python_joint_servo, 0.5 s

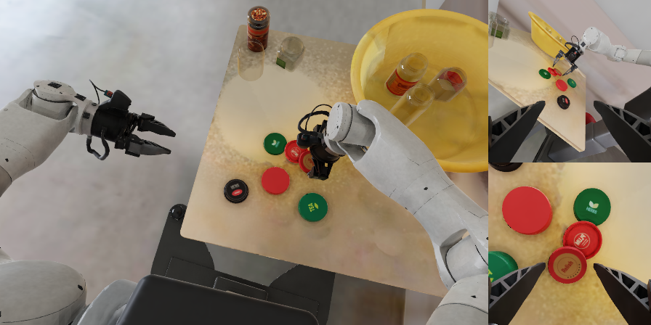R joints -34 -53 13 -80 -5 32 63, 436 -127 30, 3 18 -98, 100 9 5, 82. L joints 63 -27 -43 -68 -58 18 -83, 354 232 153, 0 -96 -29, -74 -20 64, 82. Camera 103 -9 860, 32 7 -94, 22 -98 0
right.servo_j([-0.600, -0.921, 0.224, -1.395, -0.089, 0.558, 1.099])
right.gripper.move(0.082)
left.servo_j([1.098, -0.470, -0.746, -1.195, -1.014, 0.310, -1.445])
left.gripper.move(0.082)

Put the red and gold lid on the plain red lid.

right.servo_j([-0.622, -0.938, 0.220, -1.361, -0.089, 0.540, 1.072])
right.gripper.move(0.055)
